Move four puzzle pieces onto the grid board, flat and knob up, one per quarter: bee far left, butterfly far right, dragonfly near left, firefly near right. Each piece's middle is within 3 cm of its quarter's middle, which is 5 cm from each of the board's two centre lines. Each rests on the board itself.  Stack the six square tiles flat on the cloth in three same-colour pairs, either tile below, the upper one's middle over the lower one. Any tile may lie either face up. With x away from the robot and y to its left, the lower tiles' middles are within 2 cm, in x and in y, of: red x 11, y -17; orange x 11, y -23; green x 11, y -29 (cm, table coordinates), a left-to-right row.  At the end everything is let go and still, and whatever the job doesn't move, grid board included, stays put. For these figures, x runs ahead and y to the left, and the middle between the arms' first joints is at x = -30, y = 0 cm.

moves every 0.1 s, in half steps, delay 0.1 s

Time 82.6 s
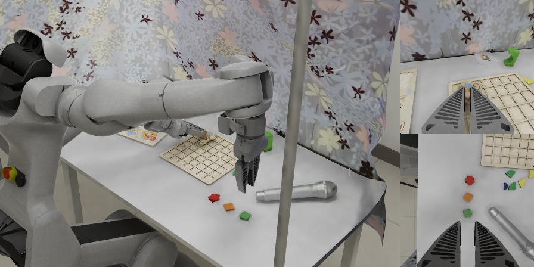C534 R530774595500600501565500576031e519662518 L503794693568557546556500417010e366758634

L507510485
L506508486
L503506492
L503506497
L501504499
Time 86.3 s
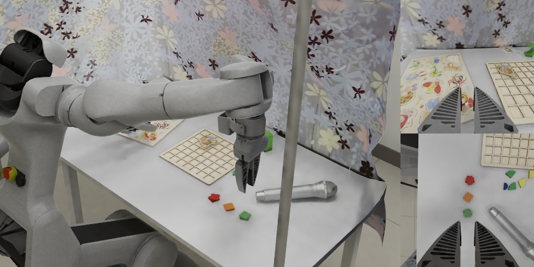C534 R530774595500600501565500576031e519662518 L459790697561556555567500426028e331753621

L487508496
L490506496
L490508498
L492506497
L492506497499498499500
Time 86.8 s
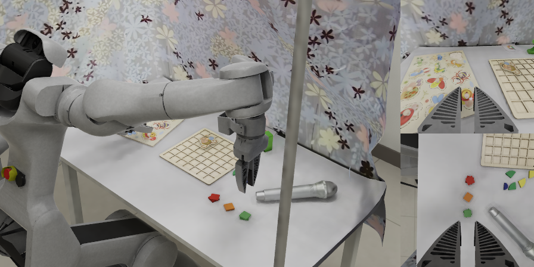C534 R530774595500600501565500576031e519662518 L456791697560557556568500426028e328752619

L494504497
L497502500e490494501
Le491494506
hold
hold
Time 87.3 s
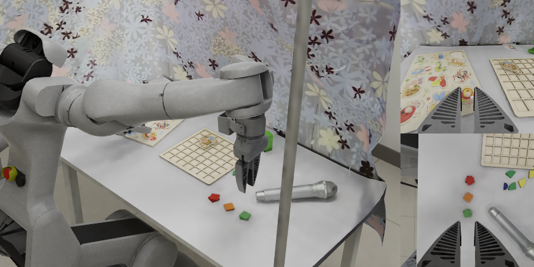C534 R530774595500600501565500576031e519662518 L455792697560557556568500427028e327751620

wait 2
L506508503
L511514509
L515514510
L515510510
L510504507
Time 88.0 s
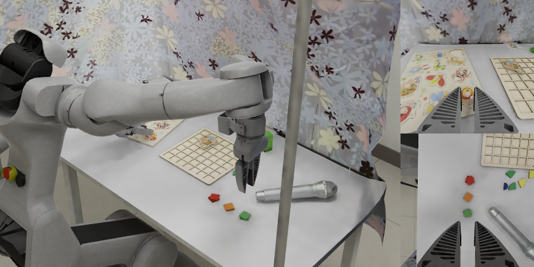C534 R530774595500600501565500576031e519662518 L456795698560557556569499427028e328751621

L506504506
L503506503
L503508503
L501510501
L501510501
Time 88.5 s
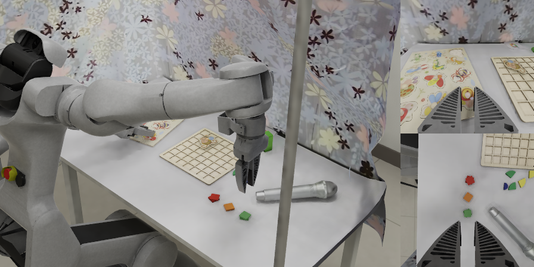C534 R530774595500600501565500576031e519662518 L457797699560557556569499427028e328751621

L501508499
hold
hold
hold
hold
L500500500501502499477
